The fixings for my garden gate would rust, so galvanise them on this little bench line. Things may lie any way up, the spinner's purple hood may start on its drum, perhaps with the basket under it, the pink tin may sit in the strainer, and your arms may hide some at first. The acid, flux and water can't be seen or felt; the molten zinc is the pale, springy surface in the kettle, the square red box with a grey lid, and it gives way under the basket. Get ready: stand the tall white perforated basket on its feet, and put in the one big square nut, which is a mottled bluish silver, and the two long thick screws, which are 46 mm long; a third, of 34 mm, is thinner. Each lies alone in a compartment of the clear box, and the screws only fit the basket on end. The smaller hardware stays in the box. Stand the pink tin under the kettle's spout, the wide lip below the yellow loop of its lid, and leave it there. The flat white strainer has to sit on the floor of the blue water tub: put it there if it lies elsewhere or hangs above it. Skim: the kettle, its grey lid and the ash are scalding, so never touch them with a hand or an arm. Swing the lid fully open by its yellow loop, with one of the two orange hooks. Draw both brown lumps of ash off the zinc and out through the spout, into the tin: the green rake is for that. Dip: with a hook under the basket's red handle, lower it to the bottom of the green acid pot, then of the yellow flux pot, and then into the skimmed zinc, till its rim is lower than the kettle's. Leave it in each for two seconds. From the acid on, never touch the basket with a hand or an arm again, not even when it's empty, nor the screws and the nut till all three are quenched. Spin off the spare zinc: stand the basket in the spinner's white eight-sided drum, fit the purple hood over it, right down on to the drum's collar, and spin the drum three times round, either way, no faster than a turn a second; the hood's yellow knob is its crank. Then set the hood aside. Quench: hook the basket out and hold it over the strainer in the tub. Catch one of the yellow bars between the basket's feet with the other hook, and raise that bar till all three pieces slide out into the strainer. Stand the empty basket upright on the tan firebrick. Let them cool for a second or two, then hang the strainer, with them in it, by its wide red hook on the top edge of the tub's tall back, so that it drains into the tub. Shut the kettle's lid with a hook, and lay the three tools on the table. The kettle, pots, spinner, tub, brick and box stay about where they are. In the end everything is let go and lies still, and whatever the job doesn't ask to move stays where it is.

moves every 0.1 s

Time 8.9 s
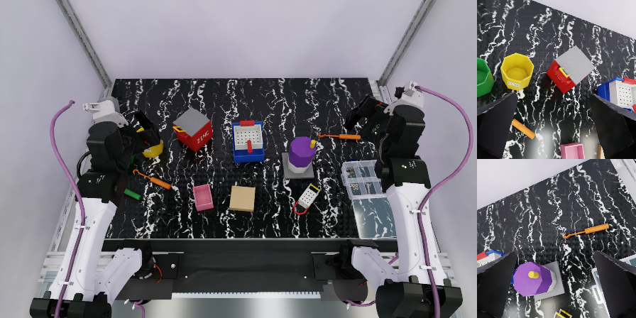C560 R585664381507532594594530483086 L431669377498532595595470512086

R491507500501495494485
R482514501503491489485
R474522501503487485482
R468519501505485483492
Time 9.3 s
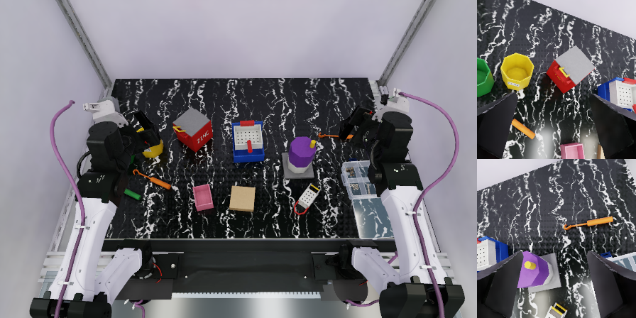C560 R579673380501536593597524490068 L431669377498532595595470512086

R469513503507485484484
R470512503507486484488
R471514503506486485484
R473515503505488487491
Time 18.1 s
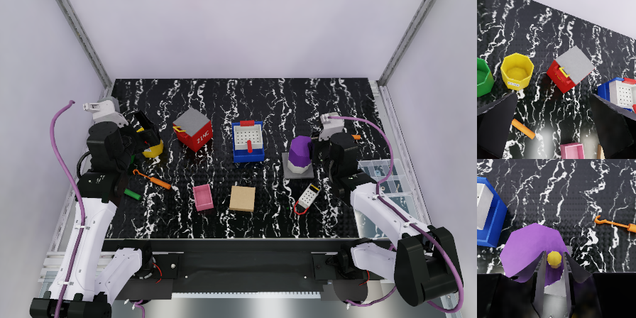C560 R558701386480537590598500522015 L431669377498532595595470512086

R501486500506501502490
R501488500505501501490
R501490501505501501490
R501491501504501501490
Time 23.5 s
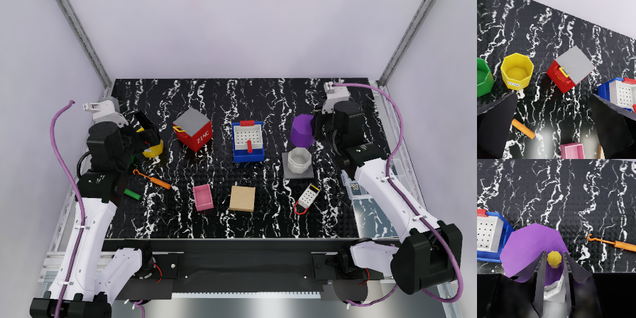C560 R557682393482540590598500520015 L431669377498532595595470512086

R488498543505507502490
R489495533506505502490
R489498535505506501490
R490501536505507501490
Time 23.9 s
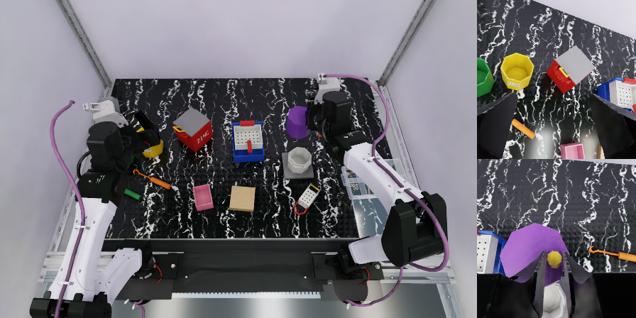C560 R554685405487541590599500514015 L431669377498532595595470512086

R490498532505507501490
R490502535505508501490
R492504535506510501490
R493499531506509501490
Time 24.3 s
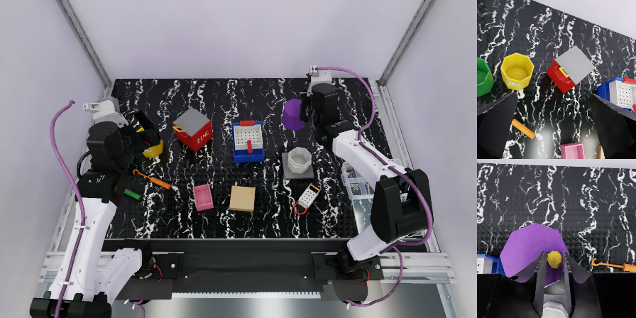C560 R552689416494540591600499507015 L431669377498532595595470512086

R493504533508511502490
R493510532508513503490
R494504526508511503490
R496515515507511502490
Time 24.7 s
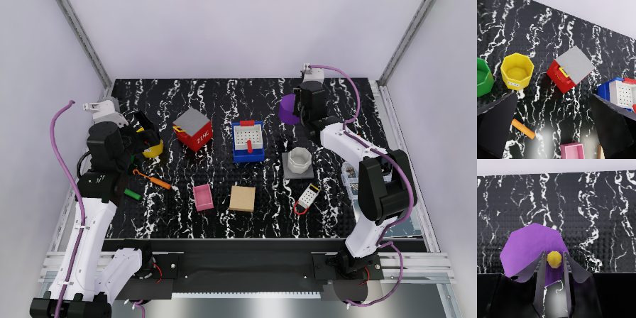C560 R551695424502539592600499498015 L431669377498532595595470512086

R499522503506511502490
R501526497506511501490
R499540489502509501490
R499547484500507501490
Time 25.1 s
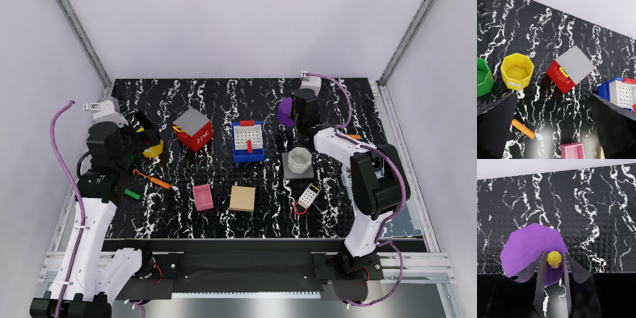C560 R551703424509536593600500490015 L431669377498532595595470512086

R498538485500505501490
R499530488500504501490
R499522492501503500490
R499521492500503500490
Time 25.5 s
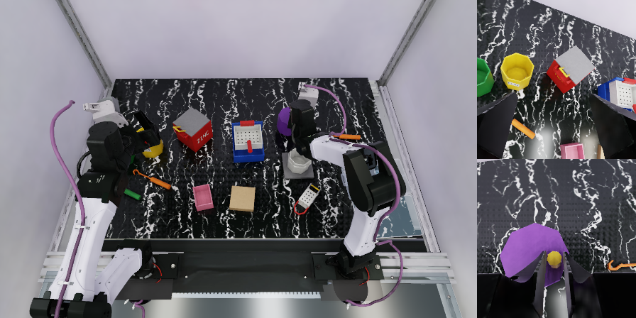C560 R551711422511537592599500488015 L431669377498532595595470512086

R500523491
R499523491
R499519491499501499490
R499517492
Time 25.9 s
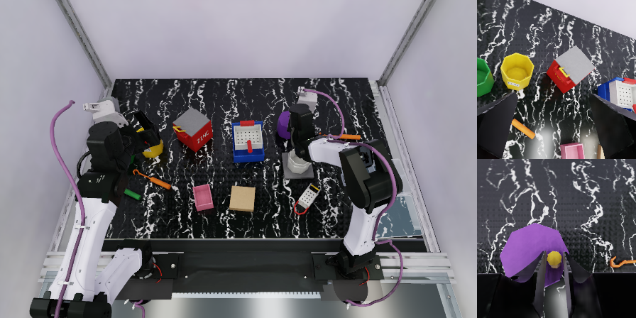C560 R552715422512538592599500487015 L431669377498532595595470512086

R498516492
R498515493
R498511494
R498506495500501499490
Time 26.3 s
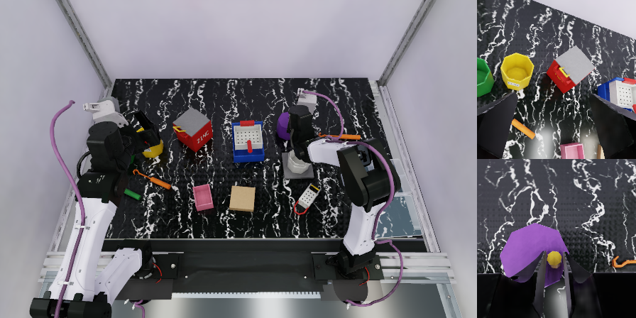C560 R552717422512538592599500487015 L431669377498532595595470512086

R498504495
R498503495
R498503495
R498503495
R498503495
R498503495
R498503495
R499504495
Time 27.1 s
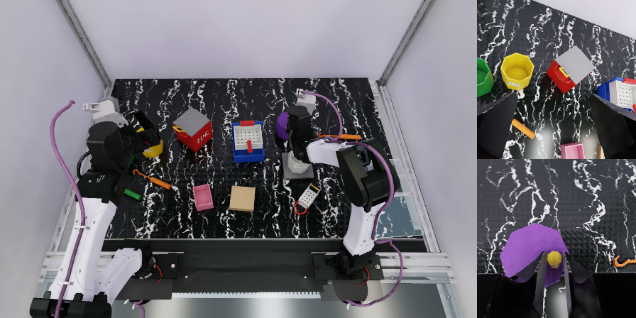C560 R551717422512537592599500487015 L431669377498532595595470512086

R501504496
R502503497
R502502498
R502502498
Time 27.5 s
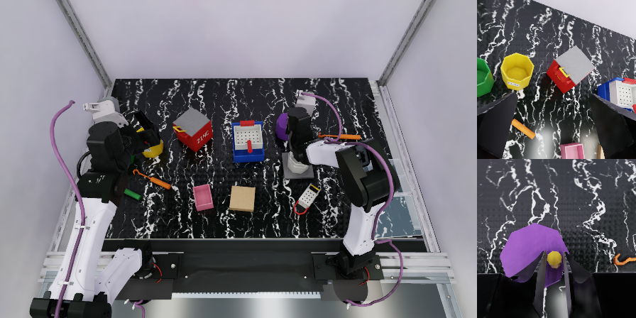C560 R551717421513537592599500486015 L431669377498532595595470512086

R502502498
R501502498
R501502498
R501502498
R501502499
R501502498
R501502498
R501502498
R501502499
R501502499
R501502499
R501502499
R501502499
R501502499
R501502499
R501502499499499499527
R501502499499499499527
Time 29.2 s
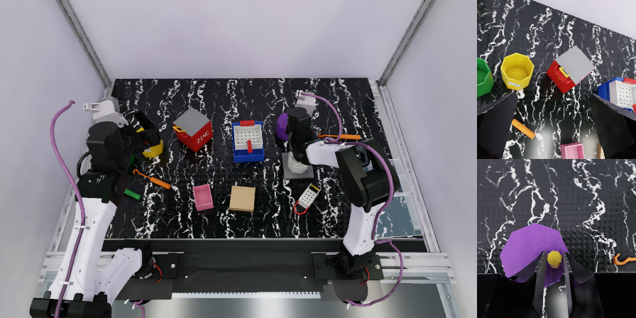C560 R551718421513537592599500486027 L431669377498532595595470512086

R501502499499500500524
hold
R498499501
R498499501
R498499501
R498499501
R498499501
R498499500
hold
R498499500
hold
R500489499499499499500
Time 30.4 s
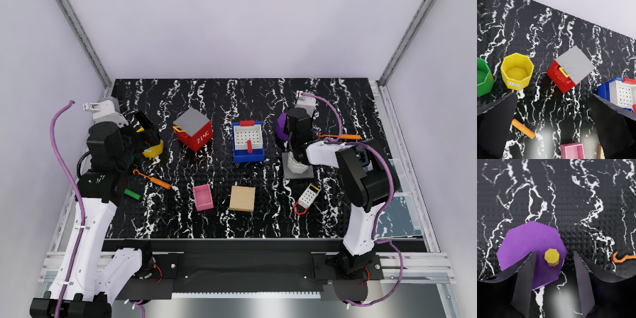C560 R551718421514537592599499485040 L431669377498532595595470512086

R501478497497499498500
R499466492495499498500
R496454490495499498500
R487449486496499500500
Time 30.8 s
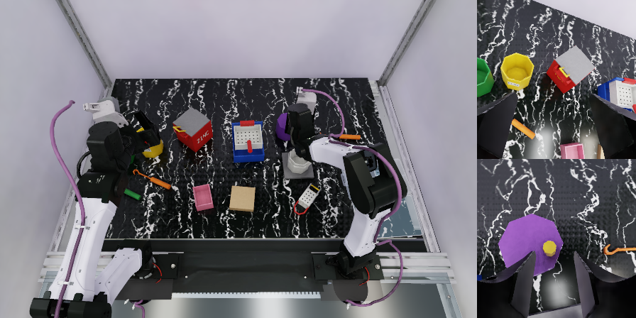C560 R552713417513544589599496488040 L431669377498532595595470512086

R478453479497499501500
R470463472495499502500
R478478478496501501500
R481480480496502501500
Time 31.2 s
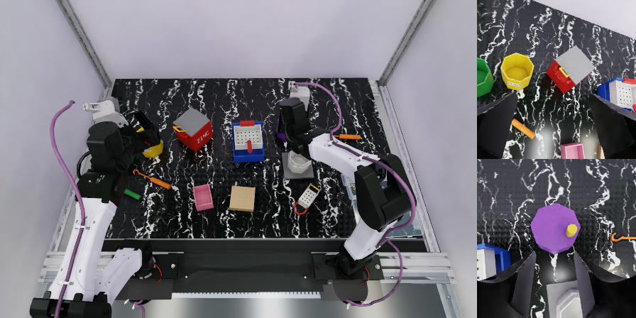C560 R543704409507550586600496494040 L431669377498532595595470512086

R482478480498503501500
R475472477498502502500
R477469483501502503500
R476469483502502503495
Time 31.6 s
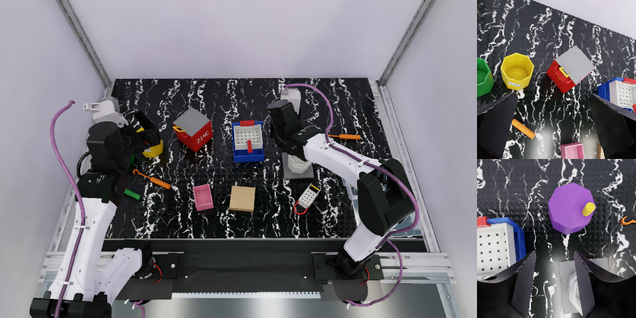C560 R535702402504556583600496498040 L431669377498532595595470512086

R477473482501503503495
R472476476500502502500
R476477483501502503500
R477481483501502503500
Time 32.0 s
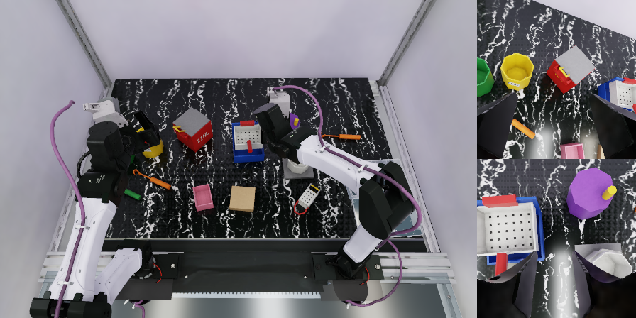C560 R526699394500560580600497502036 L431669377498532595595470512086

R477485483500503502500
R471486481500502502500
R473486485501502502500
R476491490502502502500
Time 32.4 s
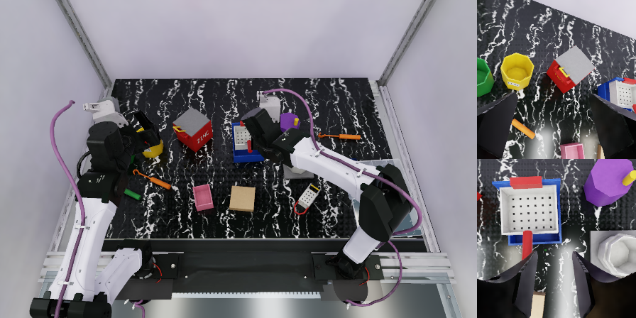C560 R518697387497562578600499505036 L431669377498532595595470513086

R483497494502503500500
R483499496502502500500
R481498497
R483496500503502500500
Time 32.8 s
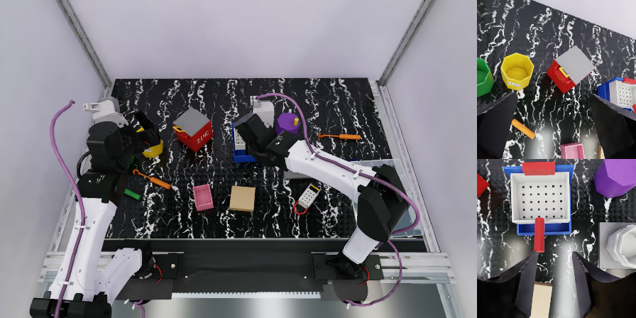C560 R514698383495564576600500507036 L431669377498532595595470513086

R485495503504502501500
R487495504504502500500
R488495504504503500500
R488495504504502500500
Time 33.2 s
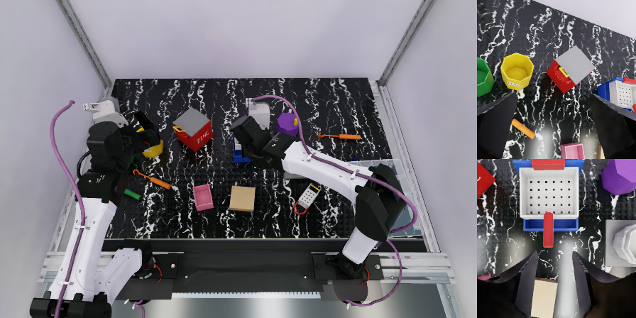C560 R511699381493565576600500509036 L431669377498532595595470513086

R489495505504503500500
R492495506504503500500
R495496507504503500500
R496495508504503500500
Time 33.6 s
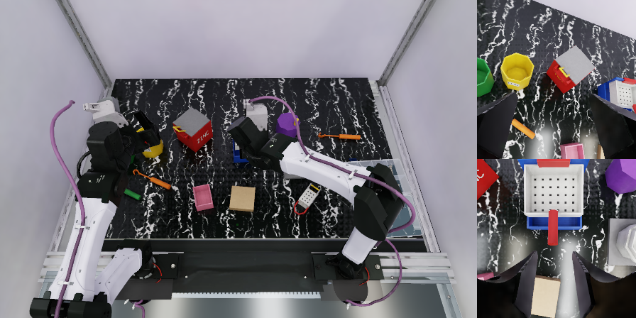C560 R509699380493565575600500510036 L431669377498532595595470513086

R496495508504503500500
R496495508504503500500
R496495508504503500500
R496495507504503500500
R497495506504502501500
R498496504503502501500
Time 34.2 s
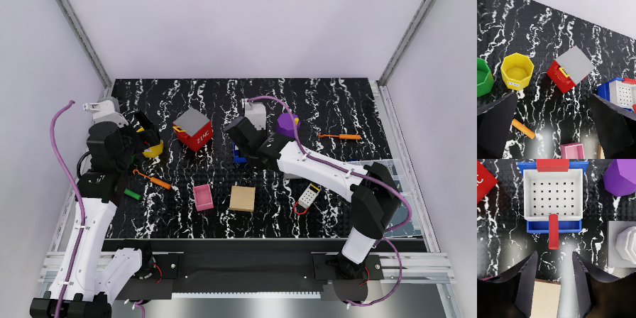C560 R509699381495564577600499508036 L431669377498532595595470513086

R498496503
R498497502
R498498501
hold
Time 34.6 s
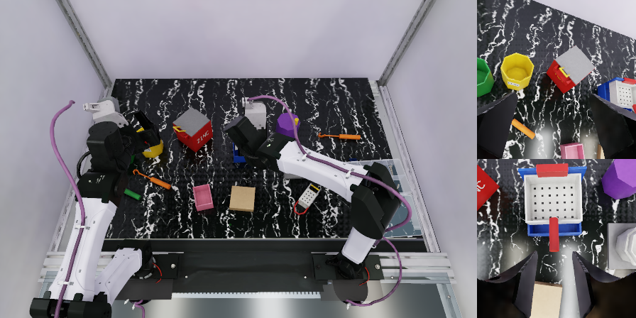C560 R508698382495562578600499507036 L431669377498532595595470513086

hold
hold
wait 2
R498514508501499501500
R496524515502499502500
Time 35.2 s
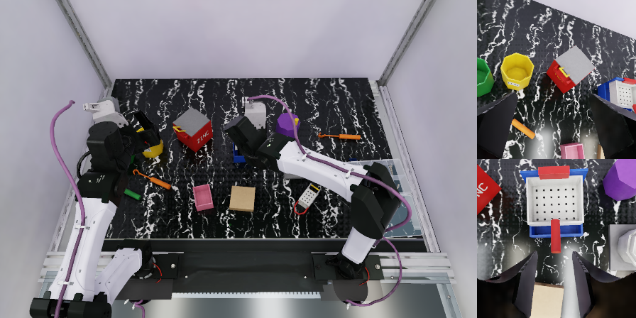C560 R508697383495562579600500507036 L431669377498532595595470513086

R497529517502499502500
R500536513
R504533512
R505526510
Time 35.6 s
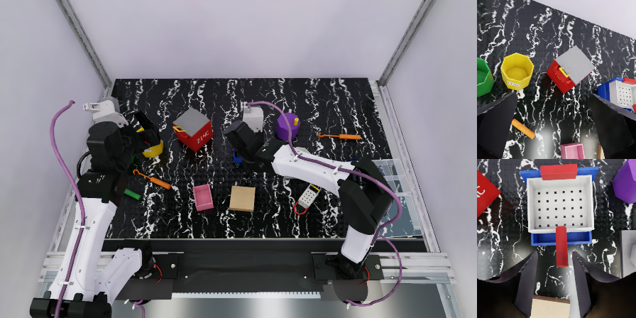C560 R506706386494559580600503506036 L431669377498532595595470513086

R505524507498498498500
R506522504497498497500
R507522502496498496500
R509522500495498496500
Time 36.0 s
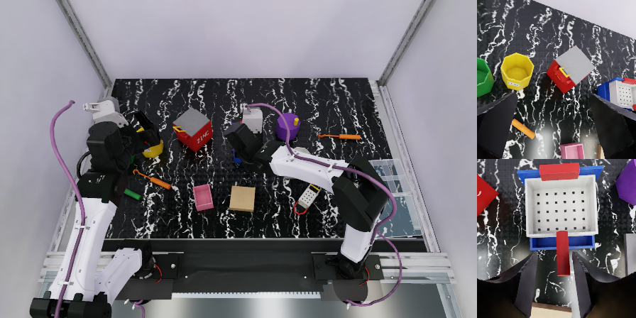C560 R506709388494559580600503506036 L431669377498532595595470513086

R510520500495498496500
R507514499496498497500
R504508498498498498500
R503507498498498498500
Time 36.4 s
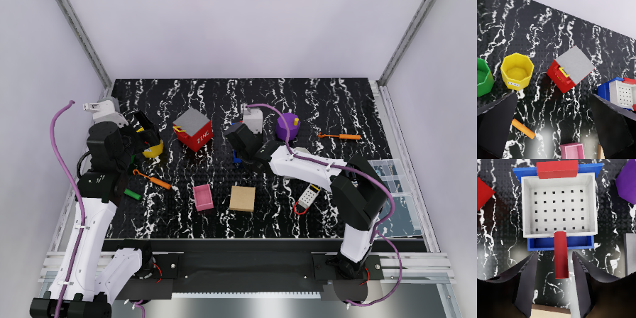C560 R506710389494560580600502506036 L431669377498532595595470513086

R504507498498498498500
R505507498498498498500
R505507498498498498500
R505507498498498498500
R505507498498498497500
R504507497497498497500
R504506498498498498500
R503505498
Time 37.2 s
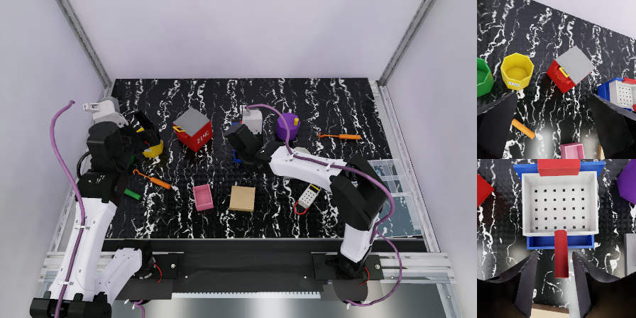C560 R506712388494561579600501508036 L431669377498532595595470513086

R504504499
R502500500
R500497501
R500497501
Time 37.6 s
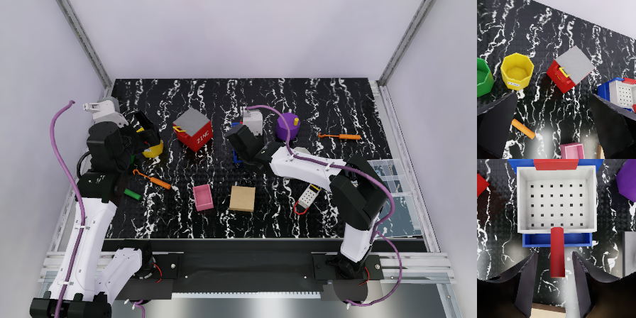C560 R507713388494562578600500508036 L431669377498532595595470513086

R499497501
R499497501
R500497501
R500497501
R499497501
R499497501
R499497501
R499497501
R499498501
R499498501
R499498501
R499498501
R500498501500500501465
R499498501500500501465
R499498500500500501476
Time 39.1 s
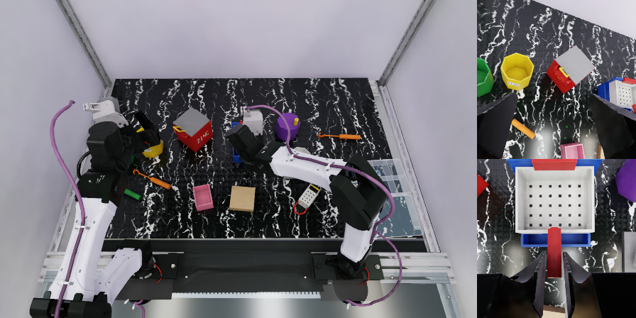C560 R507713388494562578600499508015 L431669377498532595595470513086

R499498500500500501487
R499498500500500501487
R499498500500500500487
R499498500
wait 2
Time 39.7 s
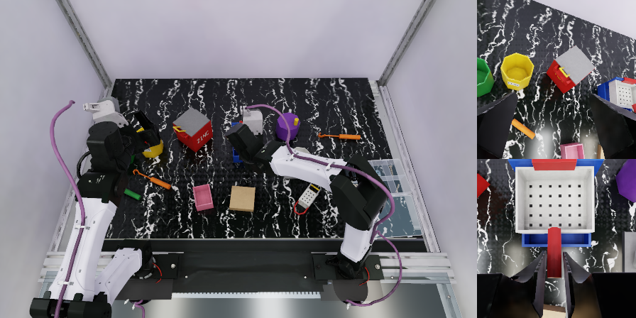C560 R507712388494562578600500508015 L431669377498532595595470513086

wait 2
R499494501
R499489501501500501490
R499485501
R499484501502500502490
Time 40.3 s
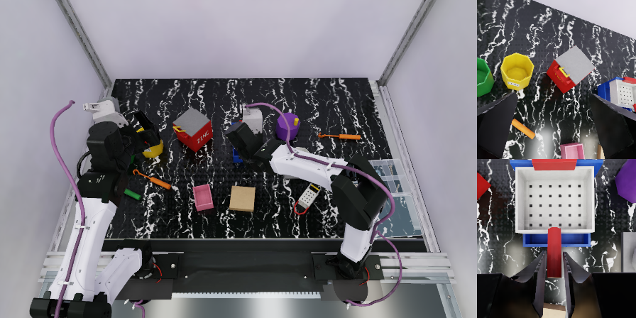C560 R507711388494562578600499508015 L431669377498532595595470513086

R499483501
R499482501
R500481501502501502490
R500479501502501502490
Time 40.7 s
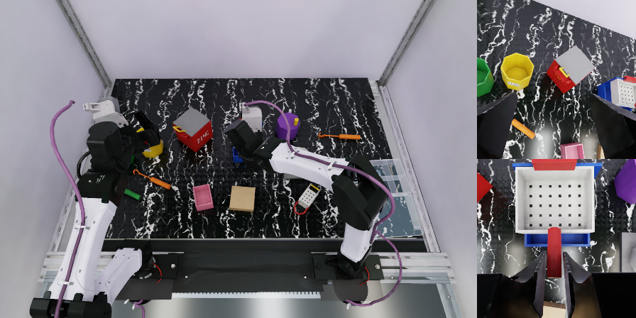C560 R507709388494563578600499508015 L431669377498532595595470513086

R501485500
R502490499502501501490
R502495499
R502496499
